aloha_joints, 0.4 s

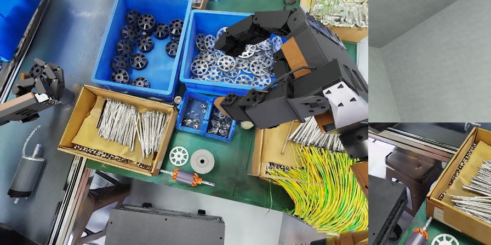R joints 152 -82 56 101 -11 -81 -98, 550 -168 467, -19 76 -62, -86 18 48, 97, tips -93 -63 157, -138 -166 151, -113 -185 148, -37 -90 43, -19 -109 35. L joints -93 -81 -142 78 -88 -82 19, 675 456 202, 87 47 10, 41 -83 38, 58, tips -91 72 151, -123 147 146, -82 147 151, -37 90 42, -18 109 35. Camera 414 -128 766, 22 9 -97, 11 -99 -7
[-1.623, -1.419, -2.474, 1.367, -1.532, -1.424, 0.335, 0.38, -0.091, 0.072, 0.151, -0.123, 0.147, 0.146, -0.082, 0.147, 0.151, -0.037, 0.090, 0.042, -0.018, 0.109, 0.035, 2.656, -1.432, 0.971, 1.765, -0.192, -1.408, -1.705, 0.64, -0.093, -0.063, 0.157, -0.138, -0.166, 0.151, -0.113, -0.185, 0.148, -0.037, -0.090, 0.043, -0.019, -0.109, 0.035]

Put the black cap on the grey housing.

[-1.551, -1.417, -2.548, 1.357, -1.540, -1.452, 0.381, 0.37, -0.091, 0.072, 0.151, -0.124, 0.148, 0.146, -0.082, 0.147, 0.151, -0.037, 0.091, 0.043, -0.018, 0.109, 0.036, 2.656, -1.432, 0.971, 1.765, -0.192, -1.408, -1.705, 0.64, -0.093, -0.064, 0.157, -0.139, -0.166, 0.151, -0.113, -0.184, 0.149, -0.038, -0.091, 0.042, -0.019, -0.109, 0.034]
